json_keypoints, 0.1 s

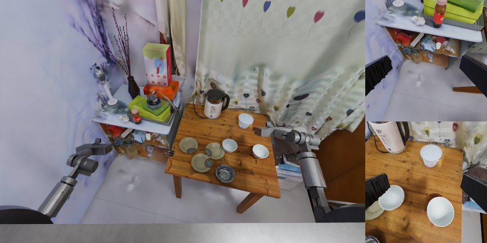R 713 -512 286, 72 0 -69, 0 -100 0, 96. L 641 514 237, 75 -3 -66, -1 -100 3, 96. Base. Camera 62 0 1104, 66 1 -75, 0 -100 -1
{"right": {"points": [625.7, -511.5, 368.8, 712.6, -453.6, 285.9, 712.7, -569.6, 286.2]}, "left": {"points": [550.6, 517.0, 316.5, 640.0, 455.8, 238.9, 641.6, 571.8, 236.0]}, "base": [0.0, 0.0, 0.000]}

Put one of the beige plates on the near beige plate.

{"base": [10.4, 2.1, 0.008]}
